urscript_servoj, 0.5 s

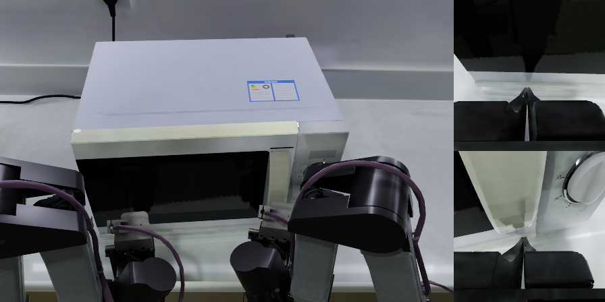R joints 69 114 19 73 79 21, 247 -123 30, 98 -19 -7, -18 -98 2, 0. L joints -75 105 12 64 -82 -28, 217 144 37, 99 14 -7, 14 -99 -2, 0. Camera -255 -13 714, 73 -2 -68, -1 -100 2
servoj([1.2072, 1.9903, 0.3300, 1.2744, 1.3818, 0.3582]) # right
rq_move(255) # right
servoj([-1.3043, 1.8337, 0.2008, 1.1194, -1.4295, -0.4830]) # left
rq_move(255) # left

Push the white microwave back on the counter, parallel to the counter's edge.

servoj([1.1996, 2.0816, 0.3447, 1.3376, 1.3584, 0.3278]) # right
servoj([-1.2500, 1.9945, 0.1868, 1.3220, -1.3217, -0.3912]) # left
